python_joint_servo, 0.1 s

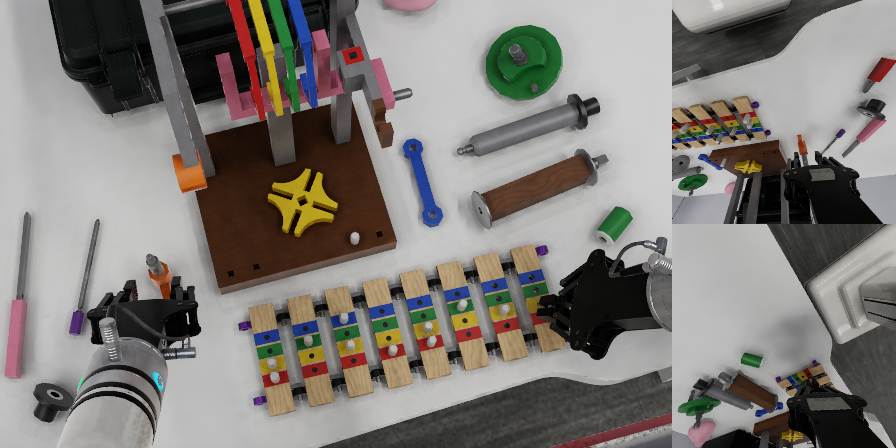R joints 1 93 -132 -87 55 37 143, 251 -171 38, 26 41 -87, -84 54 0, 7. L joints -5 -109 136 87 14 -41 128, 355 166 54, 63 -12 -77, 19 98 0, 35. Camera 110 69 822, 32 -9 -94, -27 -96 0
right.servo_j([0.017, 1.622, -2.304, -1.521, 0.959, 0.641, 2.493])
right.gripper.move(0.007)
left.servo_j([-0.081, -1.897, 2.382, 1.517, 0.250, -0.708, 2.226])
left.gripper.move(0.035)

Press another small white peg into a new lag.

right.servo_j([0.017, 1.628, -2.305, -1.515, 0.952, 0.641, 2.493])
right.gripper.move(0.000)
left.gripper.move(0.036)
